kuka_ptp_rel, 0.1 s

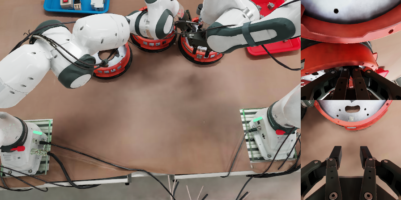R joints 39 -13 6 -152 2 138 64, 290 -237 148, -1 0 -100, -34 -94 1, 38. L joints -62 64 8 -62 -41 155 -107, 470 -240 50, 13 -55 -83, 96 -13 24, 0. Camera -249 8 1085, 34 -2 -94, -7 -100 0

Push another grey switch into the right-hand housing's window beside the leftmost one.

R: PTP_REL {A1 0.11, A2 -0.07, A3 -0.15, A4 -0.05, A5 -0.05, A6 0.00, A7 -0.01}
R: GRIP(38.1)
L: GRIP(0.1)
